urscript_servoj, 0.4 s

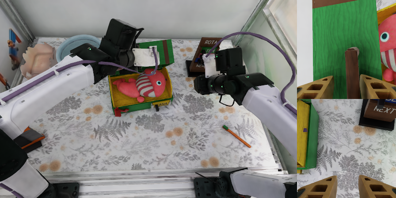R joints 10 78 60 -36 1 -1, 353 -246 167, 57 9 -82, 17 -99 1, 24. L joints -39 104 93 -28 -8 60, 422 -2 239, 67 -38 -64, -71 -9 -70, 29. Camera -5 1 702, 48 -7 -88, -4 -100 6
servoj([0.1729, 1.3606, 1.0438, -0.6272, 0.0109, -0.0116]) # right
rq_move(191) # right
servoj([-0.6802, 1.8102, 1.6240, -0.4960, -0.1329, 1.0443]) # left
rq_move(175) # left

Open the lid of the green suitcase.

rq_move(190) # right
servoj([-0.5727, 1.9855, 1.9250, -0.6047, -0.0555, 1.1257]) # left
